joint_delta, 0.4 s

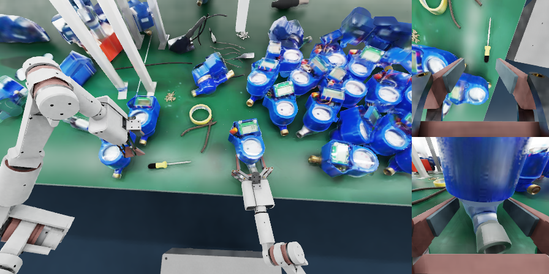R joints 112 -87 -126 -94 -32 46 45, 662 -93 33, 97 10 -22, 10 -99 0, 76. L joints -148 -81 129 -88 -50 121 29, 646 255 174, 2 -10 -99, -98 -18 0, 57. Torso joints 422. Base. Camera 443 22 705, 39 6 -92, 3 -100 -5

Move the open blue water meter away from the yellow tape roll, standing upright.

R507487504515486504507502 L500500500500500500500499 B500500500
